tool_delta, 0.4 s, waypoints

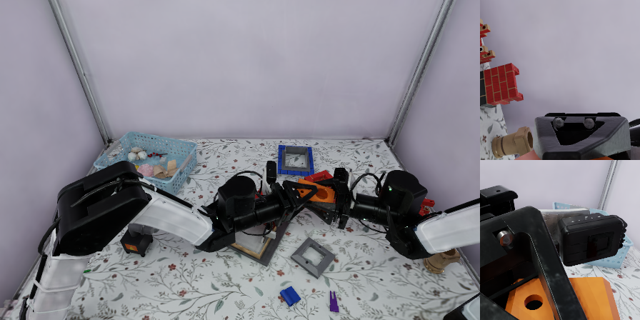R 158 485 452, -93 3 36, 34 -22 91, 48. L 157 485 452, 93 -2 35, 8 -96 -26, 48. Camera 678, 0 64 77, 100 1 0

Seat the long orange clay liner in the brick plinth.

R500500500500500500487 L500502499499500500526
